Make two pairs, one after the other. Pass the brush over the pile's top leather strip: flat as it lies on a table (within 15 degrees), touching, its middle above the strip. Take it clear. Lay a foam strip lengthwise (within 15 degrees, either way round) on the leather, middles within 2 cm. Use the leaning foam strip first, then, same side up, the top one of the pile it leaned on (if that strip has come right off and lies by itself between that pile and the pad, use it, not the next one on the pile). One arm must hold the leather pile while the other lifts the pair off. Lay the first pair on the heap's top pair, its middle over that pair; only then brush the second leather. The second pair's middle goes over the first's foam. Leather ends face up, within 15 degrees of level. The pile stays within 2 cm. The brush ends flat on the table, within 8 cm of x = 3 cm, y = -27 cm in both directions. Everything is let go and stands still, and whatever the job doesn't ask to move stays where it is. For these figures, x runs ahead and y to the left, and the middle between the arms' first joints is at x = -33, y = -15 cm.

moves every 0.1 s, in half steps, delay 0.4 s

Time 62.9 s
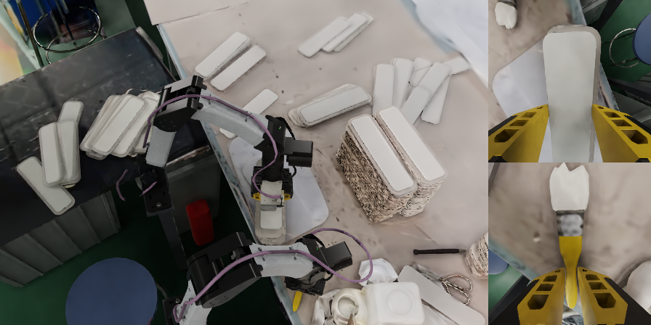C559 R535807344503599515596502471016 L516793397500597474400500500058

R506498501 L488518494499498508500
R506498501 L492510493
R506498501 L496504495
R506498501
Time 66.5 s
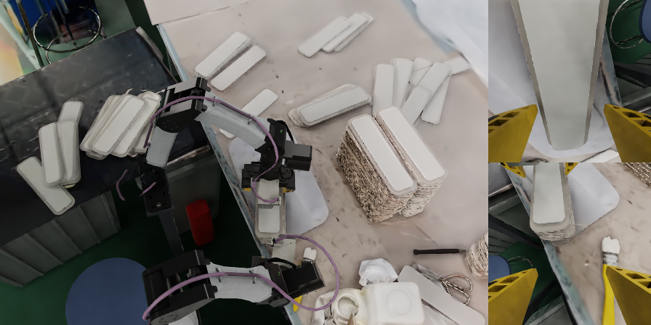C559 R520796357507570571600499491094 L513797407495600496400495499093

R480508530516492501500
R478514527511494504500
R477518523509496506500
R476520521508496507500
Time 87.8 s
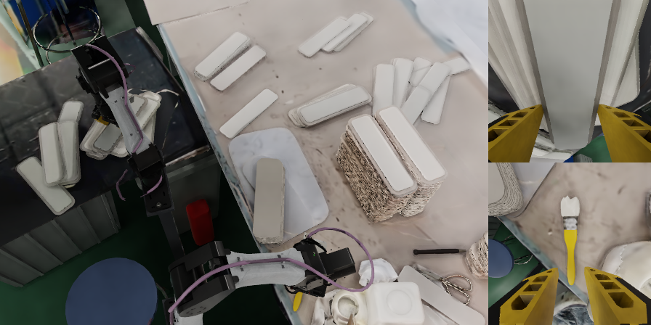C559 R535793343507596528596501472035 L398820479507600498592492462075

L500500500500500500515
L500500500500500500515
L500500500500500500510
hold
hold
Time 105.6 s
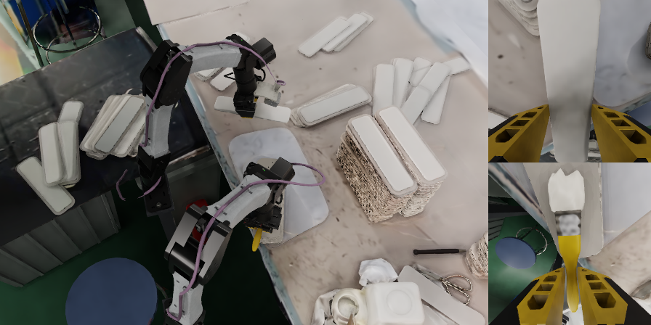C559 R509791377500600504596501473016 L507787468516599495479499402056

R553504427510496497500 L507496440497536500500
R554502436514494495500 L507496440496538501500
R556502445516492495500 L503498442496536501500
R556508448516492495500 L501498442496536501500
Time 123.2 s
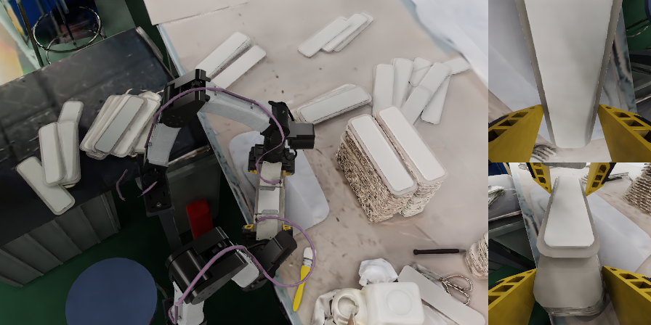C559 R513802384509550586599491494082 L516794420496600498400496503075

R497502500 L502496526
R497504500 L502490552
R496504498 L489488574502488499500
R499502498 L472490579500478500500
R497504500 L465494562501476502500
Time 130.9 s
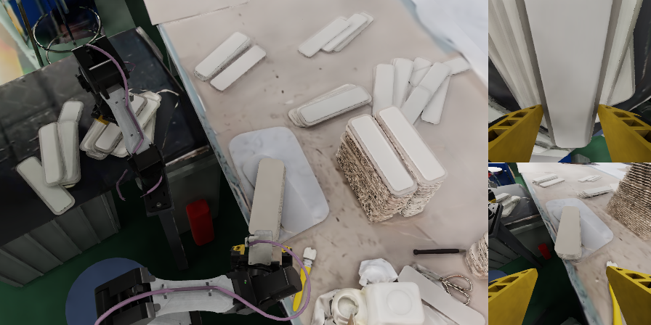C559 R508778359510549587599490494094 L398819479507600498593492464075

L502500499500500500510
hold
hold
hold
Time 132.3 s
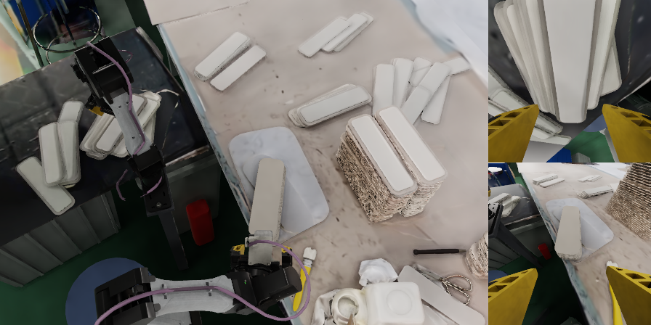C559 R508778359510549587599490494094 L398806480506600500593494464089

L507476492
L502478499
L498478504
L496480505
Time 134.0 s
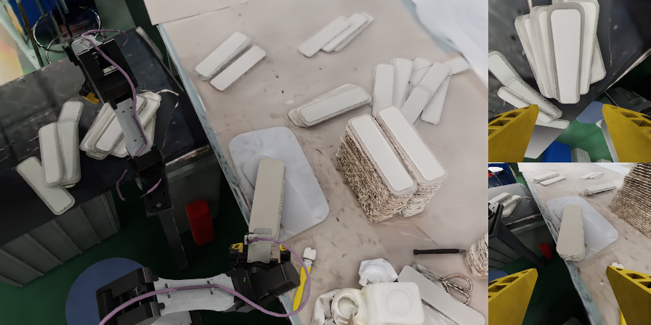C559 R506782363507550586600493496094 L398791479508600497593492464089

R531512577505510486500
R531522560506510485500
R532528546509510486500
R530524530509508486500
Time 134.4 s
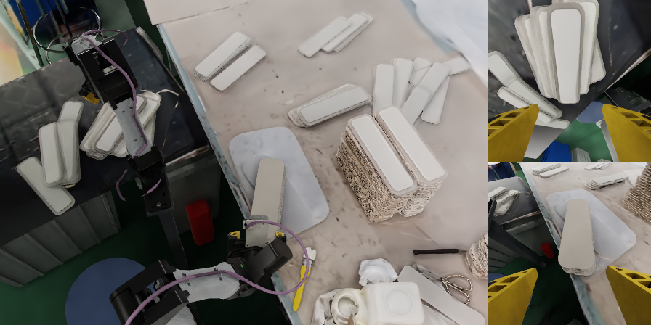C559 R505789374506554584600494497094 L398791479508600497593492464089

R524518522510504487500
R526496518511502484500
R524494515509500488500
R526488511507500490500
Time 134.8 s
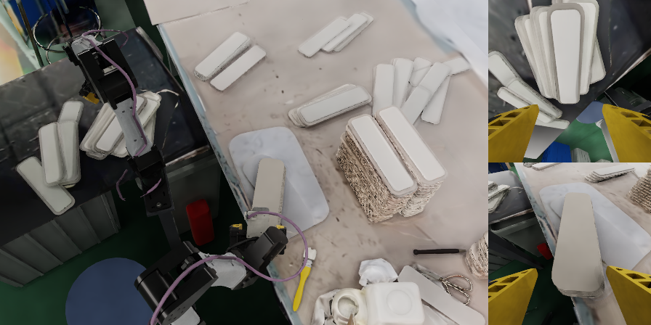C559 R507796381508555583600494495094 L398791479508600497593491464089

R527486509507500490500
R530482510507498490500
R533478513507498490500
R534476515509496488500
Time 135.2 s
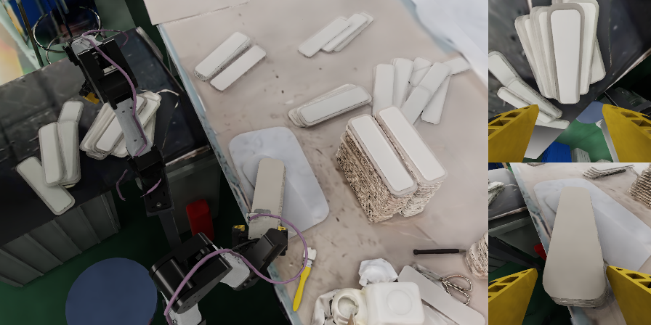C559 R508801382510554583599492493094 L398791479508600497593491464089

R532478516507494490500
R528482514507494492500
R530480513506494491500
R527480512506496491500
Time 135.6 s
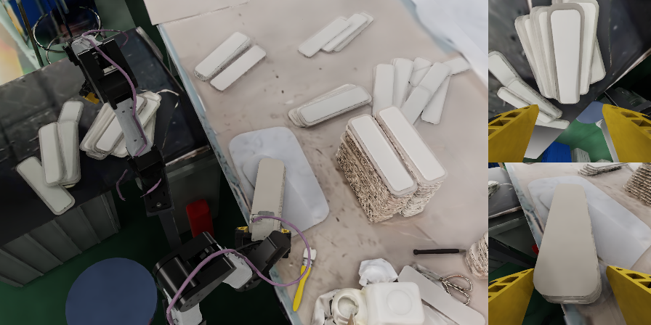C559 R511802381512555583599492491094 L398791479508600497593491464089

R523480513507496490500
R509480516507496490500
R501478517507496490500
R496470518507496490500
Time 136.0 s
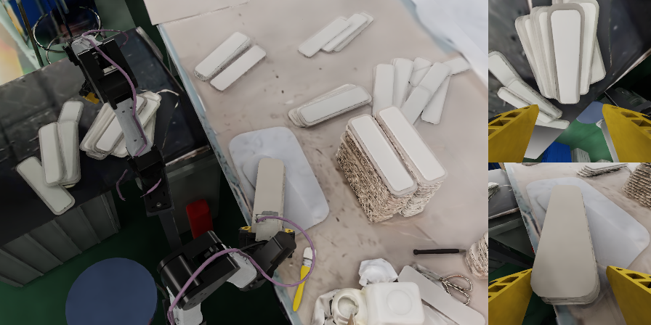C559 R514801381511554583599493491094 L398791479508600498593492464089

R495464516507496490500
R497450515507498490500
R498440511506498491500
R498430501502500493500
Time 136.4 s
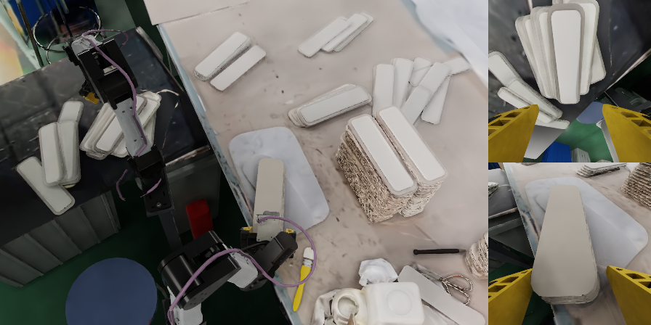C559 R514801381511554583599493491094 L398791479508600498593492464089

R495420494
R493414470
R488414448
R483426438
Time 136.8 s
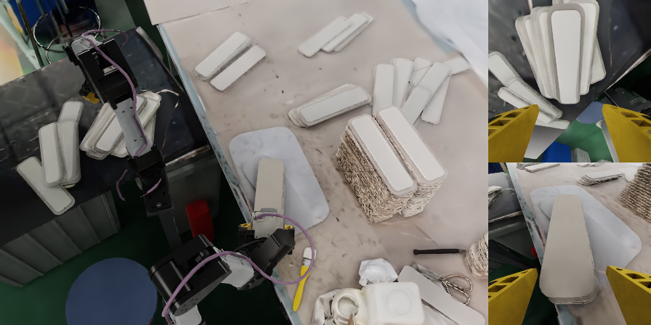C559 R513796382512552584599490492094 L398791479508600498593492464089

R475436441500494500500
R476458468500490500500
R482474489500488500500
R488482504502488499500
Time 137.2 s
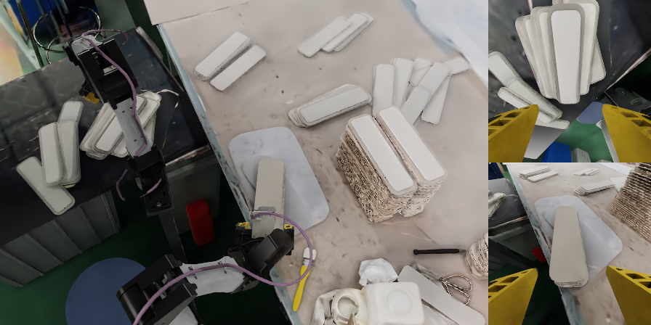C559 R512785376515551584599488489094 L398791479508600498593492464089

R494478509505490496500
R501474512507492492500
R504472512507492492500
R506474511506494491500
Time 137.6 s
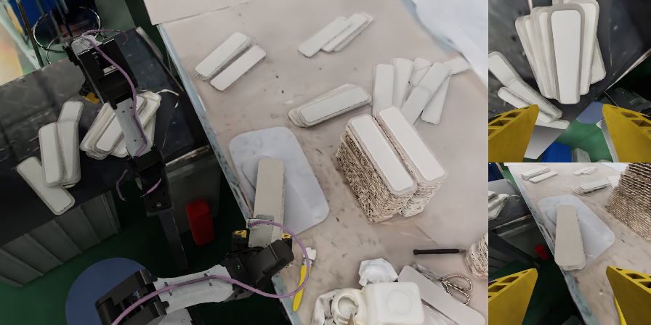C559 R510780369515553583599490488094 L398791479508600498593492464089

R505482506505496494500
R500492503
R501496502
R501498502
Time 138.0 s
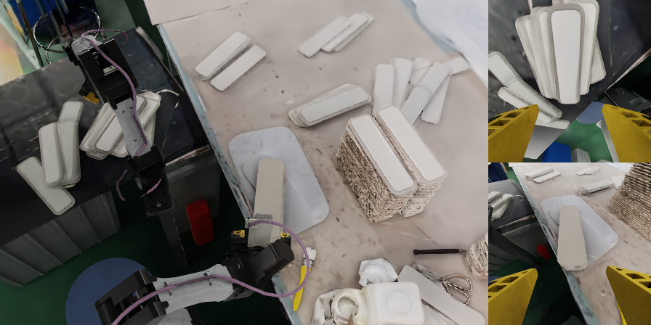C559 R509779369513553584599491491094 L398791479508600498593492464089

hold
hold
hold
hold
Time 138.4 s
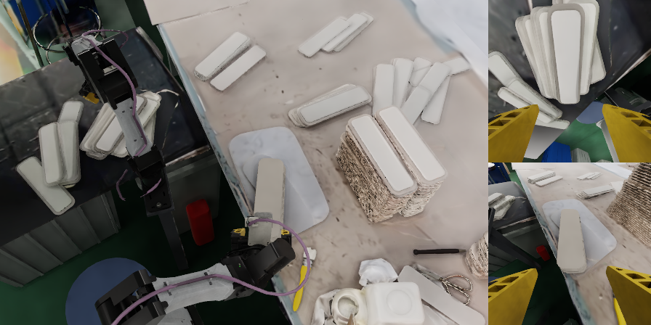C559 R509778370512551585599489493094 L398791479508600498593492464089

hold
hold
hold
R499504498
R499504498
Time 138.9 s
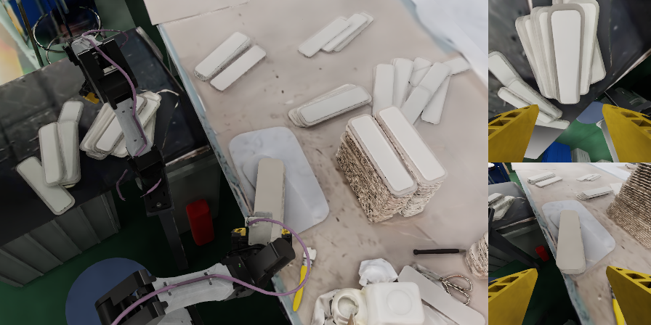C559 R509778370512551585599488493094 L398791479508600498593492464089

R499504498
R499504498
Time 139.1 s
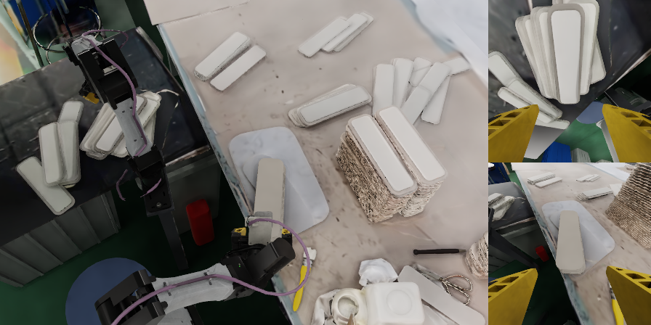C559 R509777370513551585599488493094 L398791479508600498593492464089

done
